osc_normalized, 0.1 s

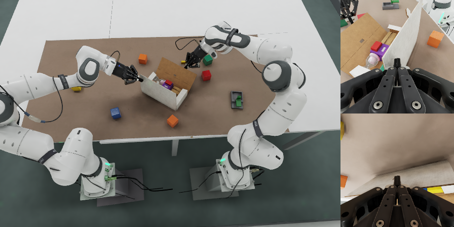R 568 -151 89, -26 63 -73, -91 -41 -2, 0. L 438 123 160, -16 -82 -54, -98 21 -2, 1. Camera -234 -6 1111, 43 -3 -90, -5 -100 1

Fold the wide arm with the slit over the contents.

[-0.079, 0.059, 0.037, 0.000, 0.000, 0.000, 1.00, 0.000, 0.000, 0.000, 0.000, 0.000, 0.000, 1.00]
